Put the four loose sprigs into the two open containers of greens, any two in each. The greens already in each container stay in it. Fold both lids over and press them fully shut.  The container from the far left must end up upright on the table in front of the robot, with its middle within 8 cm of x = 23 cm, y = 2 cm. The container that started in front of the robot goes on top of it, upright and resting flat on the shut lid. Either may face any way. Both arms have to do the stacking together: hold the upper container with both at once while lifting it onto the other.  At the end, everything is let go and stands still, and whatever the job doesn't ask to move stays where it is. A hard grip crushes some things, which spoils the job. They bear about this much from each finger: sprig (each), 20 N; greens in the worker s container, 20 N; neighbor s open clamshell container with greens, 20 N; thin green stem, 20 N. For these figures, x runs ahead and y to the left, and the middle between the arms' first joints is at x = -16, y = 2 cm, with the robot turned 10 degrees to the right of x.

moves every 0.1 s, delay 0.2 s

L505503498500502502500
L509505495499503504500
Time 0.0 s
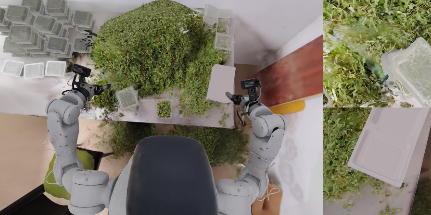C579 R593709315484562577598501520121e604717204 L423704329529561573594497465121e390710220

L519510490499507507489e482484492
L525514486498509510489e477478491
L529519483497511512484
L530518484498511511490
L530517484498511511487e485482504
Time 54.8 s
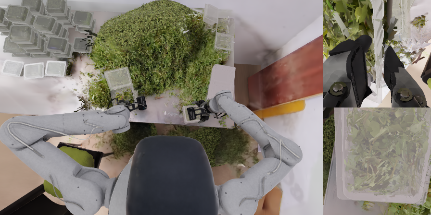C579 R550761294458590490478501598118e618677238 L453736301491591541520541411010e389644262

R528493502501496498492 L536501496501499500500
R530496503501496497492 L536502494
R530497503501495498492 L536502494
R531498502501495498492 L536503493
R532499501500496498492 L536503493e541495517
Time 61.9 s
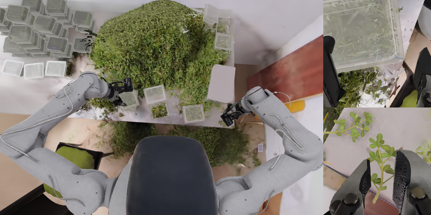C579 R594761291472594482450501587020e616649243 L445735313542591496521485403069e378654252

R467495502500506501500e492490507 L494499506
R464498501500506501500e489488512 L502500499
R466499501500506499500
R464500501500506500500
R463500501500506501500
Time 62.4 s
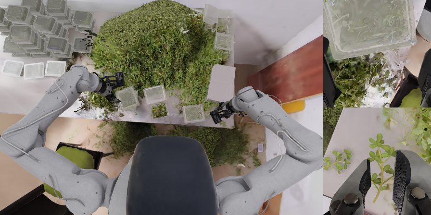C579 R578758292469594487462500592020e614645245 L440734316545589494522482404074e379654253

R463500500500506500500e484491515
R463500500500506500500e482489516
R465500500499506499500
R465500500499506500500
R463500500500505500500
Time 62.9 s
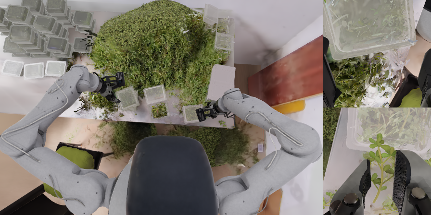C579 R560758294467594491475500597020e608643250 L440734316545589494522482404074e379654253

R463501500500506500500
R463500500500506500500
R464501499500506500500
R463501499499506500500e487506512
R463501499499506500500e487509512
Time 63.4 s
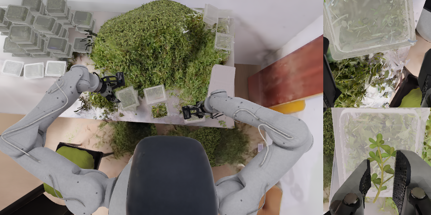C579 R541758295466594496489500599020e600642257 L440734316545589494522482404074e379654253

R461500500500506501500
R462500499500506500500
R463501499500506500500
R462501499500506500500
R463501499499506500500e484513511
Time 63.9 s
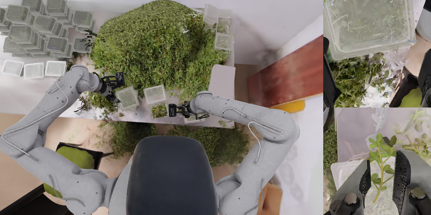C579 R523758296466594501502500600020e592645263 L440734316545589494522482404074e379654253

R463500500499506501500e484515511
R462501501500507501500
R462501501500506500500
R465505500500505500500
R468510500500506500500e480519509
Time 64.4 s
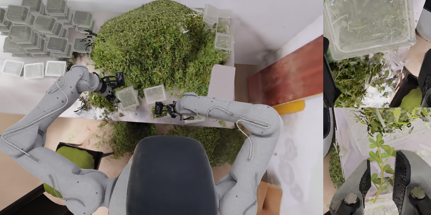C579 R505758297466594505514500599020e583651269 L440734316545589494522482404074e379654253

R474517499499505500500e483523507
R479519498499503501500
R485517499
R489514499500502500500
R491512500
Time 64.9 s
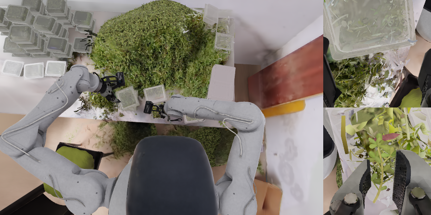C579 R495765298467594506520501598020e576657272 L440734316545589494522482404074e379654253

R493510499
R495509500
R496507500
R497507500500501500500
R497506500
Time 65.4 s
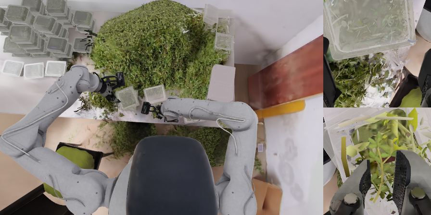C579 R492770298467594507522500598020e572661273 L440734316545589494522482404074e379654253

R497506500
R497506500
R498504500e501507500
R499502500e502505499
hold
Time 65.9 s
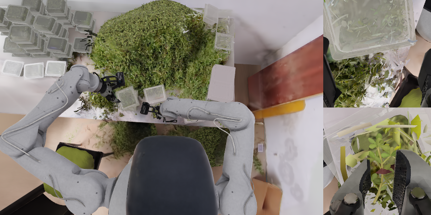C579 R491772298467594507522500598020e571663273 L440734316545589494522482404074e379654253

hold
hold
R500501501500501500518
R500500501500501500518
R500500500500501500512
